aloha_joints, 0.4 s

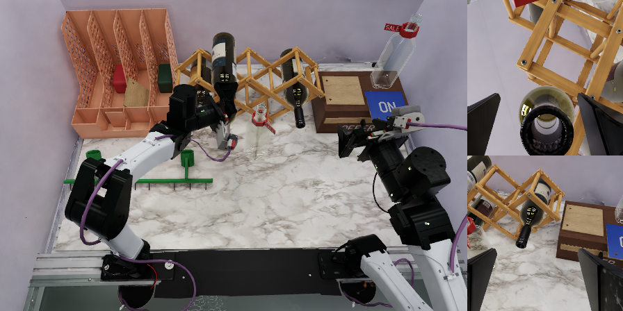R joints 13 30 48 -18 1 0, 246 -249 339, 98 22 0, 22 -98 0, 86. L joints -26 92 59 16 32 109, 427 43 224, 52 -81 -26, 1 31 -95, 82. Camera -170 42 941, 49 -1 -87, -1 -100 0
[-0.455, 1.611, 1.022, 0.281, 0.557, 1.904, 0.95, 0.222, 0.530, 0.844, -0.311, 0.025, 0.001, 0.99]

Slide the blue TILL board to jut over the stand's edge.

[-0.449, 1.607, 1.006, 0.288, 0.576, 1.905, 0.95, 0.222, 0.530, 0.844, -0.311, 0.025, 0.001, 1.00]
